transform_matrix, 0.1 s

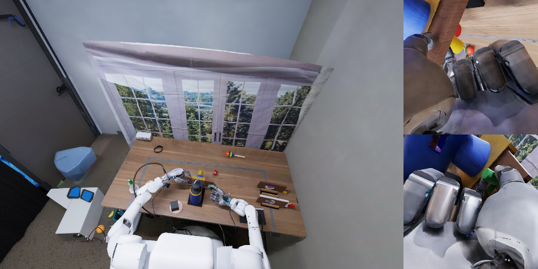R 507 -95 113, 46 83 33, -5 -34 94, 14, tips -41 -157 224, -39 -178 224, -17 -148 123, 4 -150 118, 19 -160 112. L 549 52 120, -10 -76 -64, 99 -13 0, 9, tips -63 150 220, -64 169 221, -34 144 124, -13 145 122, 3 152 113. Camera -98 -29 1280, 69 1 -72, 5 -100 4
right matrix: -0.886 -0.054 0.460 0.507 0.449 -0.341 0.826 -0.095 0.112 0.939 0.326 0.113; gripper: 0.014; thumb: -0.041 -0.157 0.224; index: -0.039 -0.178 0.224; middle: -0.017 -0.148 0.123; ring: 0.004 -0.150 0.118; little: 0.019 -0.160 0.112
left matrix: 0.084 0.991 -0.103 0.549 0.638 -0.133 -0.759 0.052 -0.766 -0.002 -0.643 0.120; gripper: 0.009; thumb: -0.063 0.150 0.220; index: -0.064 0.169 0.221; middle: -0.034 0.144 0.124; ring: -0.013 0.145 0.122; little: 0.003 0.152 0.113

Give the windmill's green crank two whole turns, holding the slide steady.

right matrix: -0.886 -0.053 0.461 0.506 0.450 -0.341 0.826 -0.095 0.113 0.939 0.326 0.113; gripper: 0.018; thumb: -0.043 -0.154 0.225; index: -0.039 -0.179 0.224
left matrix: 0.084 0.991 -0.104 0.549 0.638 -0.134 -0.758 0.052 -0.766 -0.003 -0.643 0.120; gripper: 0.000
